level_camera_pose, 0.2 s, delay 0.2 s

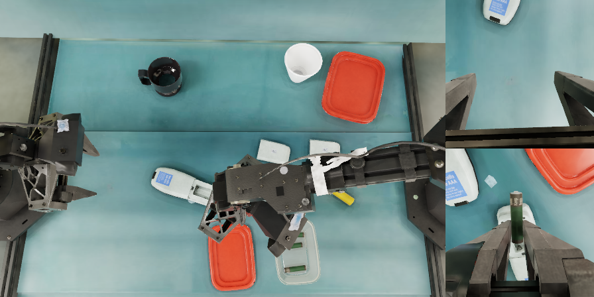R 12 750 117, -4 100 4, -55 1 -84, 9. L -230 678 159, 46 89 1, 2 0 -100, 66. Camera 835, 0 96 29, 100 0 0
R503688279496600504445501416009 L442670290546589501502500400066

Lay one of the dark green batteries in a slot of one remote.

R491687287498600501460500409000 L442670290547589501502500400067
